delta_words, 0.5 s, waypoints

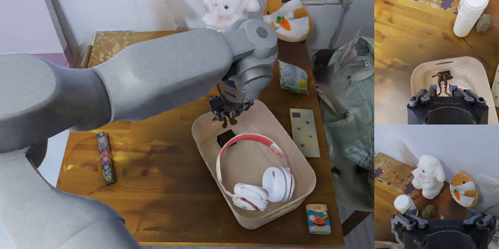R 221 546 695, -25 83 51, 90 1 44, 102. L 40 701 465, -6 97 25, 96 -1 27, 27. Camera 878, -7 84 54, 100 8 0

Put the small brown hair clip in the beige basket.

L right 44 down 2 near 58 tipnear 2 ccw 4 close 27
